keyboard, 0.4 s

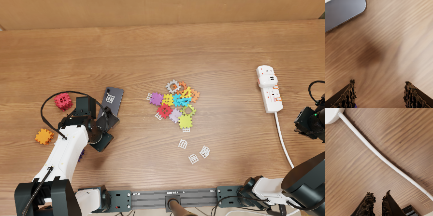R 451 764 187, -1 100 -1, 77 0 -64, 6. L -233 850 175, 1 100 6, 80 3 -60, 46. Camera 908, -1 94 33, 100 1 0

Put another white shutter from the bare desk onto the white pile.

R> x1 L> d58 s1 q3 l1
